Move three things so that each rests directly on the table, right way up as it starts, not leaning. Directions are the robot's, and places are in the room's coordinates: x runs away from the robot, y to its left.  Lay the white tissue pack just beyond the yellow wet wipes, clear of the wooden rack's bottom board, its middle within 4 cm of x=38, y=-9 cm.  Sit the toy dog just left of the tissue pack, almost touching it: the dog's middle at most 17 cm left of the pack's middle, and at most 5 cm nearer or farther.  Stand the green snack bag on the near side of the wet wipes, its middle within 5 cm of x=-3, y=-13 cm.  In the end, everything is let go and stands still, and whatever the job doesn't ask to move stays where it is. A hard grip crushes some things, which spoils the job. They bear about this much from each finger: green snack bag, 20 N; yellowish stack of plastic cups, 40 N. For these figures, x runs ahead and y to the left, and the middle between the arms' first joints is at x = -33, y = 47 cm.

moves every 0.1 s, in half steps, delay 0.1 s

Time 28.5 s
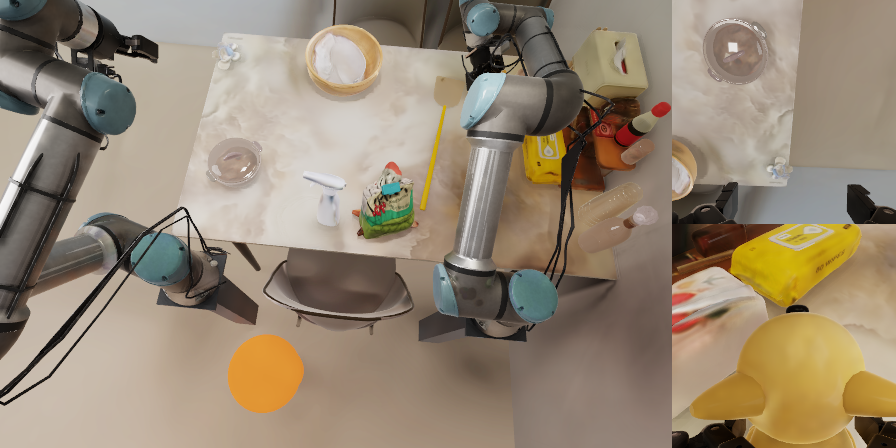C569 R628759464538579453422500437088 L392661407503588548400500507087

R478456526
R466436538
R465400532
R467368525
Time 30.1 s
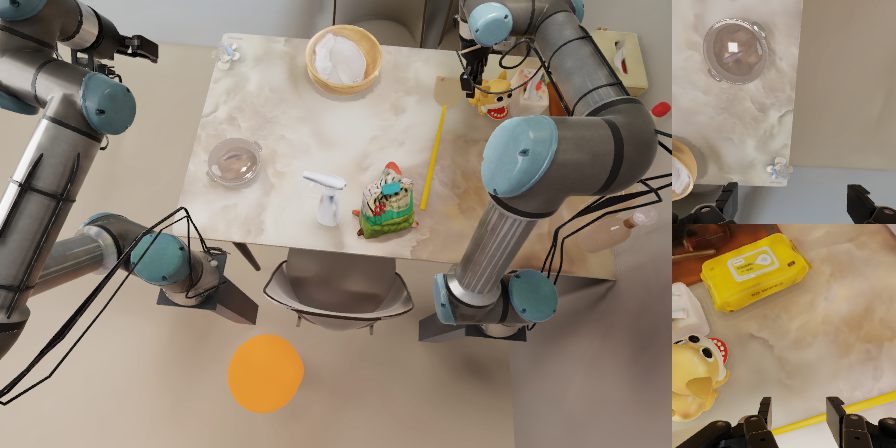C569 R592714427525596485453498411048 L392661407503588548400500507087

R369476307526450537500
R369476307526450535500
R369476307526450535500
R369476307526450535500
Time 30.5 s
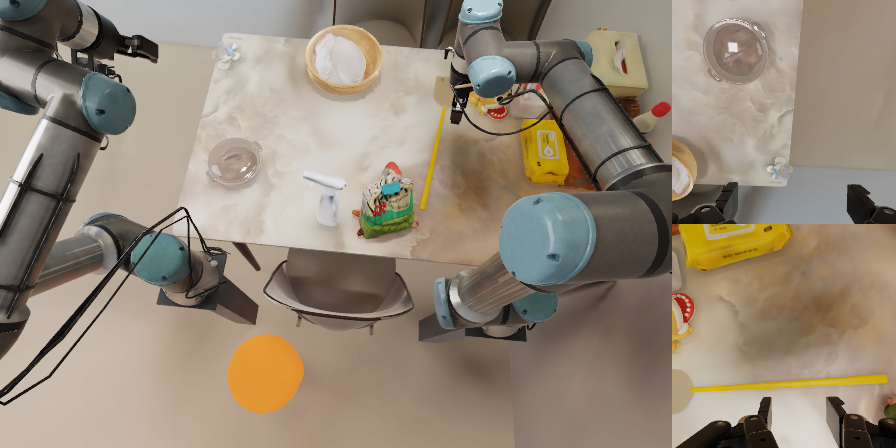C569 R576711404511599500473503404048 L392661407503588548400500507087

R369476307526450537500
R367476308526450537500
R361500317527446540500
R355522327530442542500
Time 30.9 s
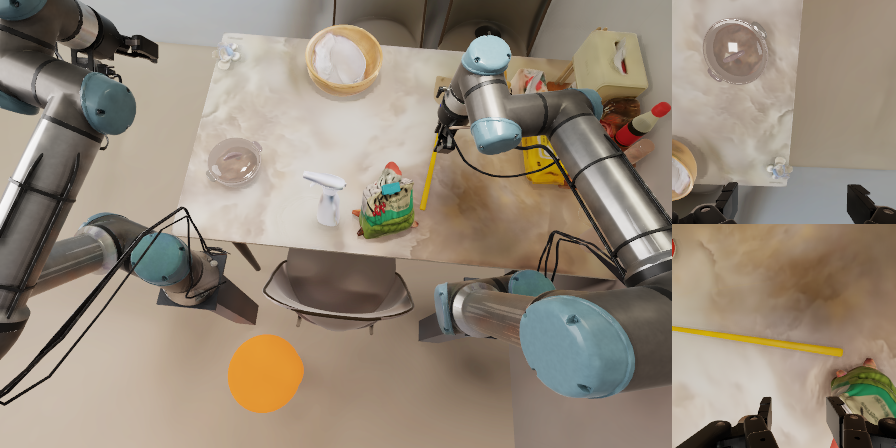C569 R560707381495599512492511401048 L392661407503588548400500507087

R366552359529446538500
R377572387526450535500
R408574427519464526500
R434570455513476517500
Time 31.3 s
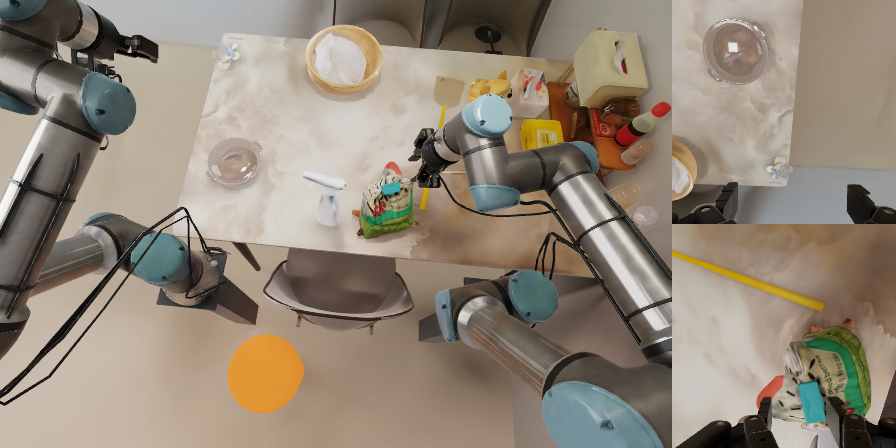C569 R546712366478596519509522403048 L392661407503588548400500507087

R460552475507486511500
R478534487503492505500
R488522493
R495514495
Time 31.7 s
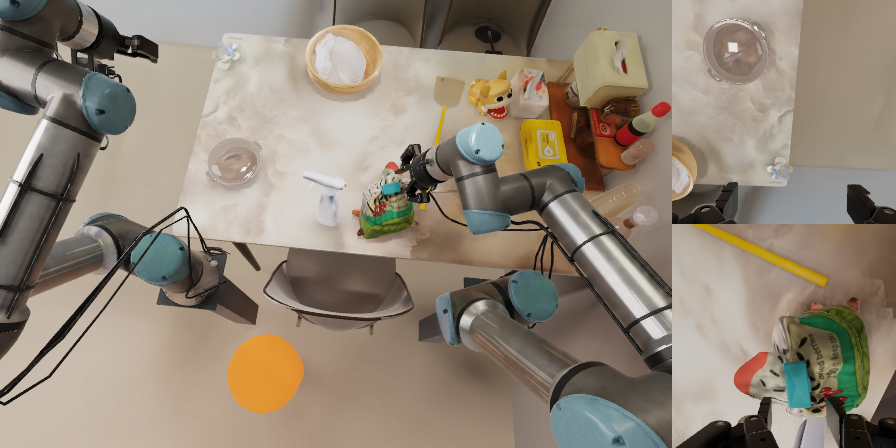C569 R539718362471593522515527405048 L392661407503588548400500507087

R497510497
R499508498
R499506498
hold
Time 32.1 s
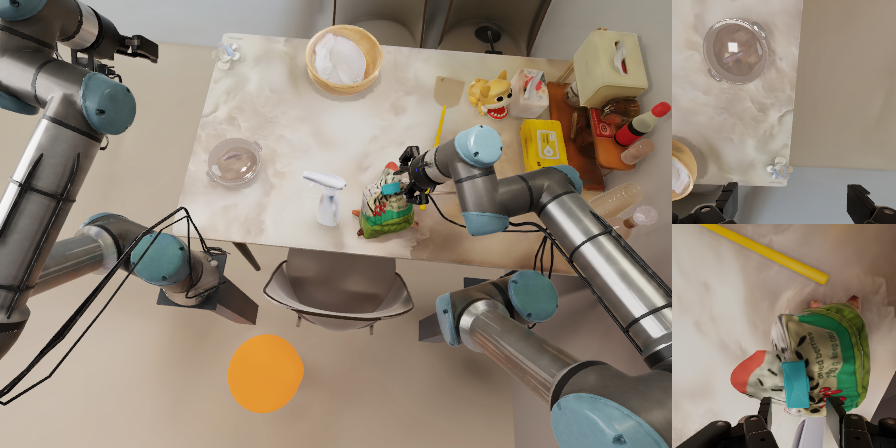C569 R539719362470593522516527405048 L392661407503588548400500507087

hold
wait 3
R499506502500498500500
R497514505500496500500
R492534510500490500500
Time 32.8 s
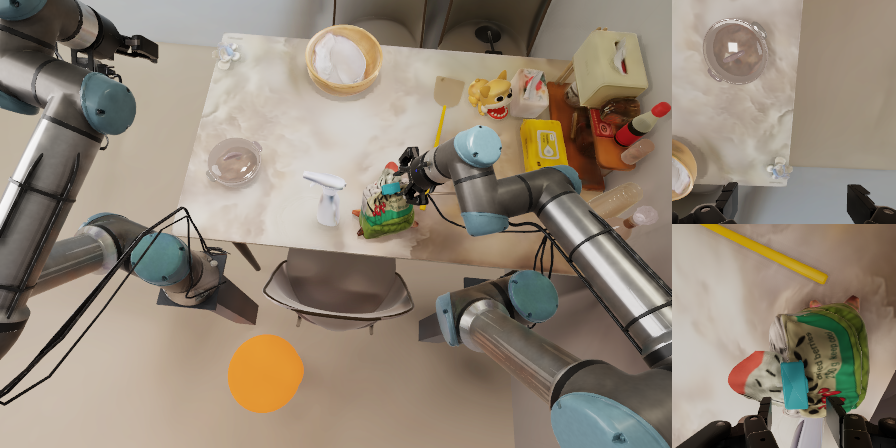C569 R539720362470593521516527405048 L392661407503588548400500507087

R488554516500484500500
R486560516500486500500
R484562517500490500500
R485554514500494500500
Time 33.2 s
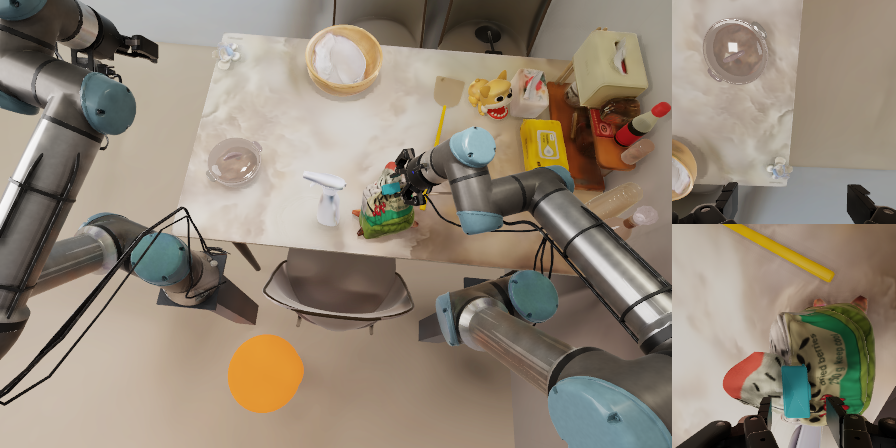C569 R538725363469593520521527406048 L392661407503588548400500507087

R486546510
R487536507
R491528506
R493518504
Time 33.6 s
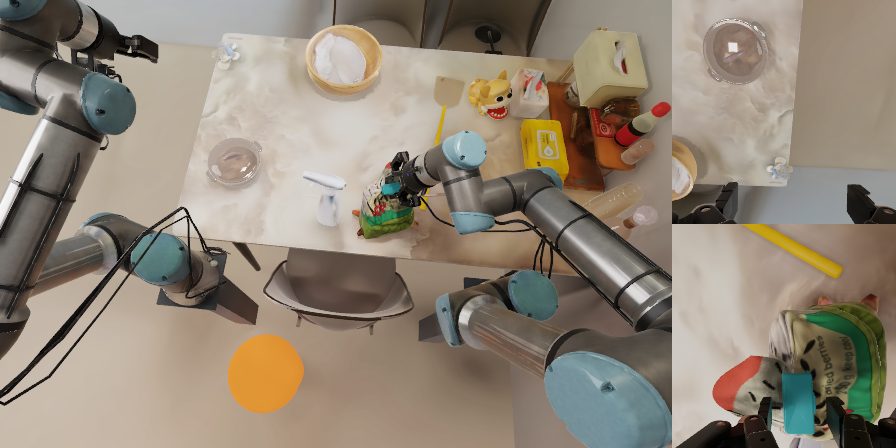C569 R536731365469593519523527406048 L392661407503588548400500507087

R497512503
R499506502500500500471
R501504502500500500471
R500502500500500500471
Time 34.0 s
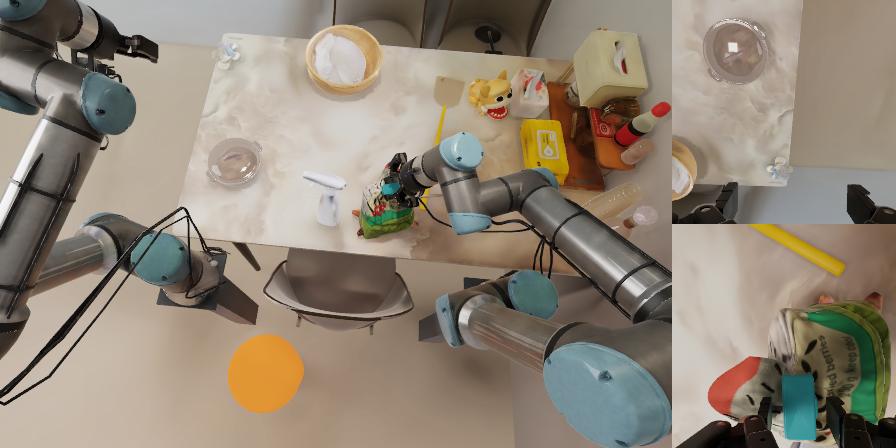C569 R535732365469593519523527406048 L392661407503588548400500507087

hold
R500500500500500500484
hold
hold
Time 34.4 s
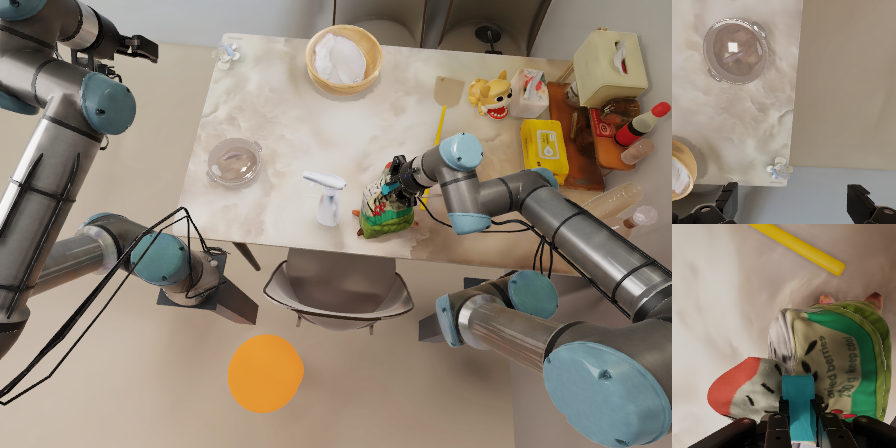C569 R535733365469593519523527406020 L392661407503588548400500507087

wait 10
R500490500
R500482500
R501460502
R501438502
R501436502
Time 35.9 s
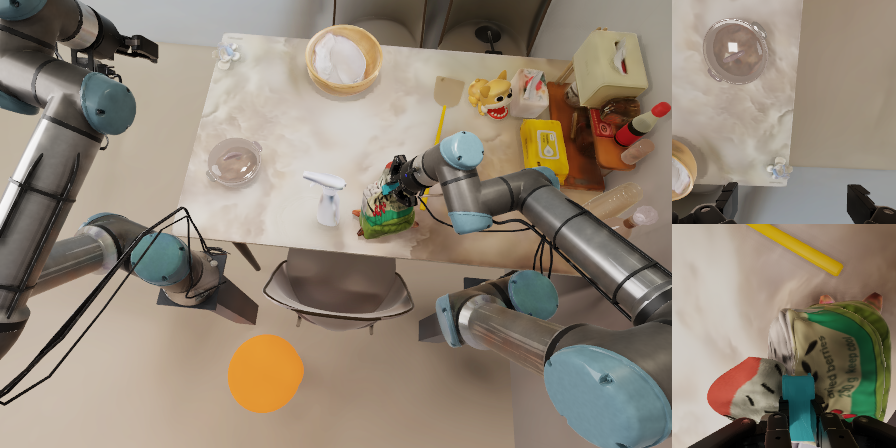C569 R535730365469593518523526406020 L392661407503588548400500507087

R501440502
R499456502
R499470502
R499482502
